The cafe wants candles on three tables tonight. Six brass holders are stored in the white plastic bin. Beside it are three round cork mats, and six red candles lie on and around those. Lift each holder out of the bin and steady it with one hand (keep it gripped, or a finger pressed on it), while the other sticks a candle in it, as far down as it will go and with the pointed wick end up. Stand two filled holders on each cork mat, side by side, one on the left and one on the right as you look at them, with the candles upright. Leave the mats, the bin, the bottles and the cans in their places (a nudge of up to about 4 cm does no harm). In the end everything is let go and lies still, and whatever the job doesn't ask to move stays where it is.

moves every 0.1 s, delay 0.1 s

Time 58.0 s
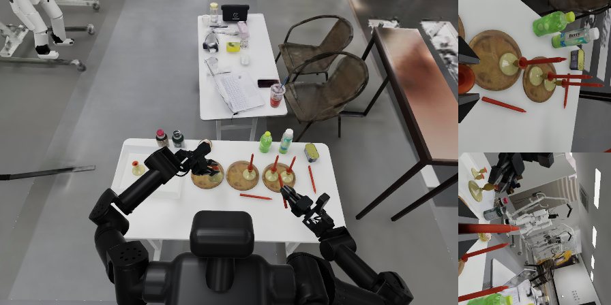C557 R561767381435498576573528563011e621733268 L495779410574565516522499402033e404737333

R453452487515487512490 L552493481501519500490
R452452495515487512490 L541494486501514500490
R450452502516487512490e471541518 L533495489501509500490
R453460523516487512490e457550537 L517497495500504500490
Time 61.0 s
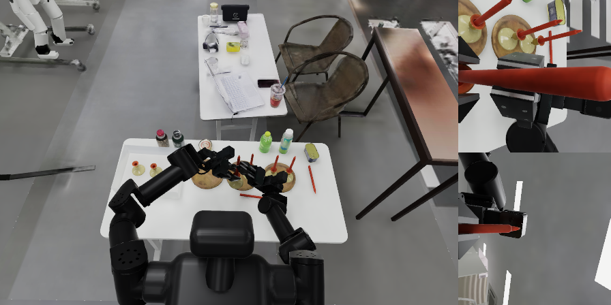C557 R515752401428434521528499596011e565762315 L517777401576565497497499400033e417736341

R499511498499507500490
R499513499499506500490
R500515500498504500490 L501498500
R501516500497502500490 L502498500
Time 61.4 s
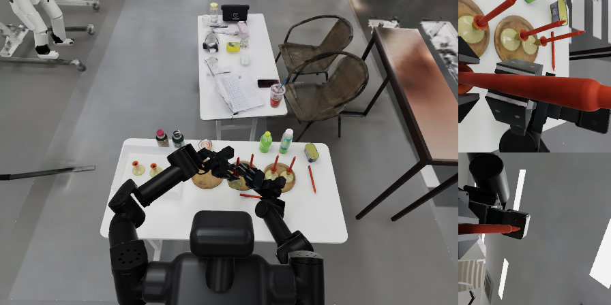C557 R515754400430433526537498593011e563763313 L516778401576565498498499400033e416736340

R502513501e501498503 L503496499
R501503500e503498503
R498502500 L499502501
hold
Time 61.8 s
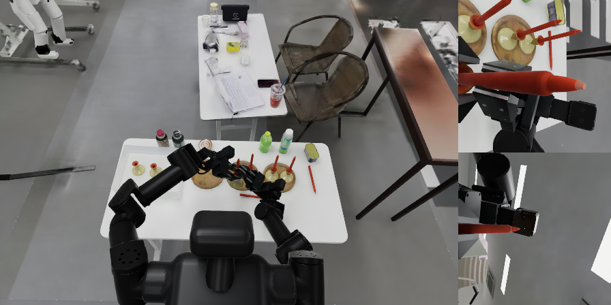C557 R515758401431434529538500592011e562763314 L517777401576565497497499400033e417736341

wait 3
R500501500500500500520
R500501500500500500520
R500500500500500500517
R500498500500500500505
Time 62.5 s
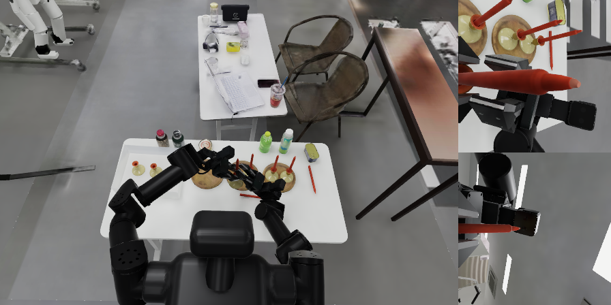C557 R515759401430434529538500592028e562763314 L517777401576565497497499400033e417736341

hold
hold
hold
hold
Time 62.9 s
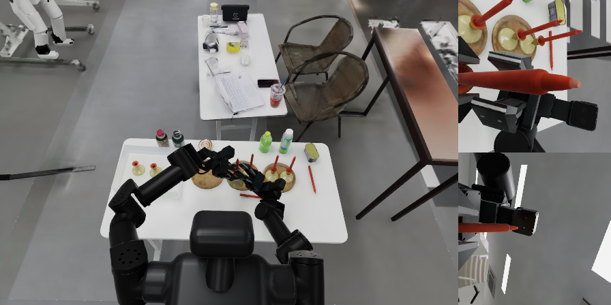C557 R515758401430434529538500592030e564763313 L517777401576565497497499400033e417736341

hold
R514501494501501499500 L500508508500496500490
R528501490501502498500 L500516517500492500490
R535508494503511491500 L501527527500486500490
R534513499506519485500 L501533533500482500490
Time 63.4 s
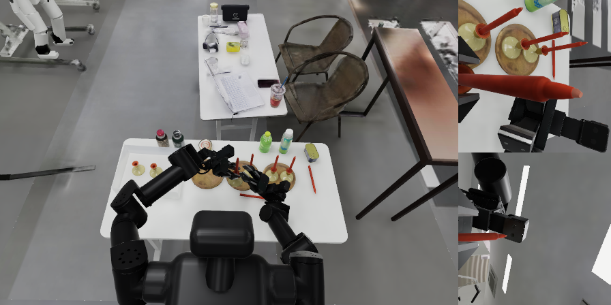C557 R521759399429437530541497591030e568763311 L517781407576565505506500400033e419737341

R532516502508521482500 L501541538499481500490
R531516504507521481500 L501546543498482499490
R530516505507520480500 L502544540498481499490
R531517503508518479500 L502540535499481500490
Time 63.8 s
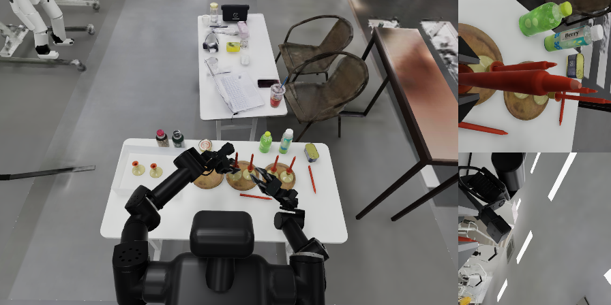C557 R534766400425454548564471572030e579762306 L516799427571565528536501407033e432742340

R531517504508517478500 L503533521499481500490
R532516505508516477500 L502529510499481500490
R533515504508515477500 L502524501498486499490
R533513504508514477500 L502521498498489499490
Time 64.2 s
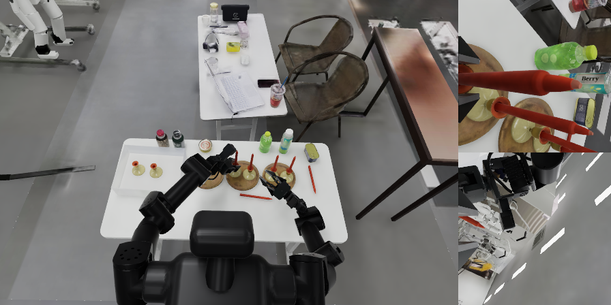C557 R546774401425473561563442552030e589759302 L517810434562565545558501419033e442745339

R532513504508513476500 L501515498499494499490
R532512504508512475500 L502512497e501498501
R532512504508510474500 L499507498499500500516e498495504
R531512503507509473500 L496503501501500502516
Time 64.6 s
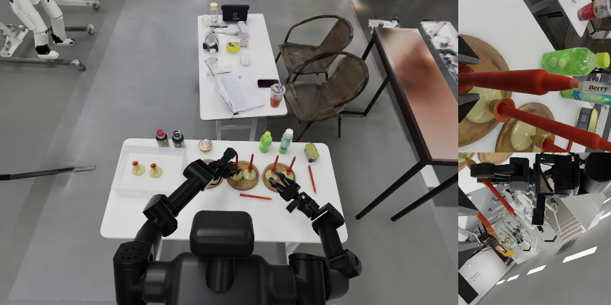C557 R556780403429491570547420537030e598756295 L518814433561564547562498422034e444746338

R531512503506508473500 L497502500500500501513
R529512502506506473500
R529512503506504473500 L488498490
R528512503505503473500 L476495481
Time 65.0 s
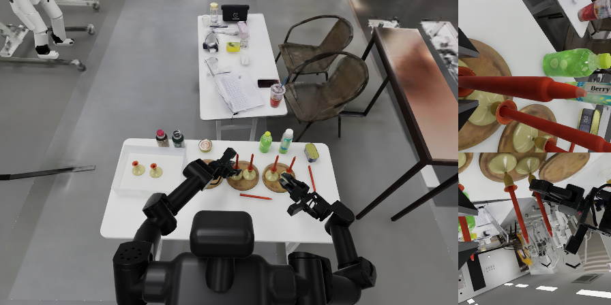C557 R570787405439515578509404526030e607751287 L516813432560564547562500421048e439746337

R529512504504502472500 L458492481500496500500
R528513503504501472500 L448488484500492500500e442507480
R528513503503500471500 L440484492500489500500e446501481
R527513503502499471500 L437483497500489501500
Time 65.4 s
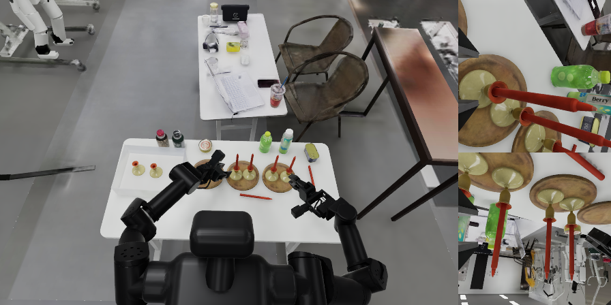C557 R581793406449532580474406522030e612746285 L501808427556564552568499427048e422749332

R527513503501497472500 L437481500500489500500
R526514503500496472500 L438481500500489500500
R527512505499495472500 L436485501500489500506
R526511506498494472500 L436488501500489500506
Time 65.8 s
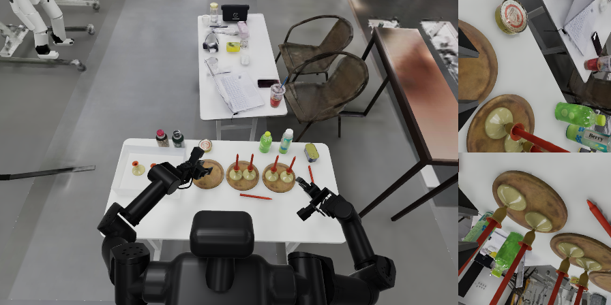C557 R594801407465553577433428519030e616740287 L473799428547564561580499440050e405747324

R527511506497493473500 L434494500499488501506
R527511505497492473500 L435496500499489501500
R528511506496491473500 L434500500500489501500
R526512506494490474500 L434502500500488500500e482498479
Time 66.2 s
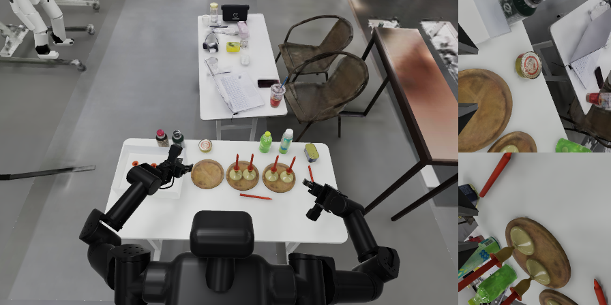C557 R605807408482568571409462513030e618736292 L447796430536564568588500453055e394744317

R525510506493490475500 L435507499499488500500e485499480
R524508506493490475500 L435509499499488500500
R523508507493490478500 L437510499499489500500
R521509507492490481500 L440511499499489500500
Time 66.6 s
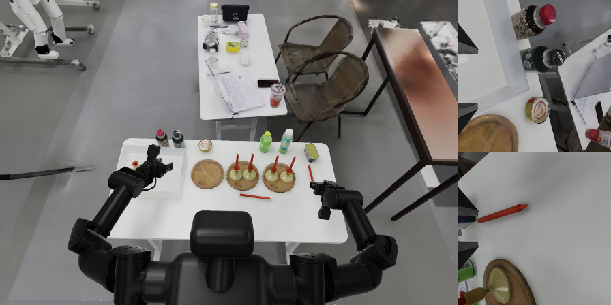C557 R615812408497579562400494503030e617733299 L425798430526564572594499466055e389743311

R511504506496494490500 L451510498499489501500
R501498505 L461508498500490501500
R499498502 L480505499500495500500
L492504498
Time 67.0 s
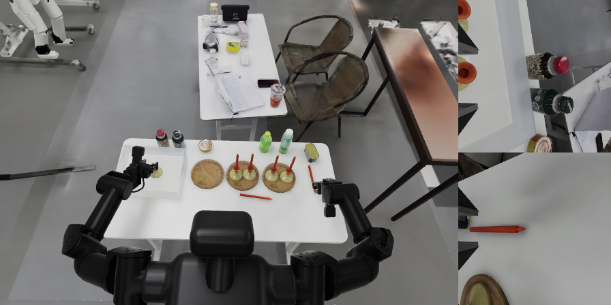C557 R619814410503582557400507496030e616732304 L407801431515564575598500480055e386742308

hold
hold
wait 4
R500515508 L501510507
R501530515 L503520515
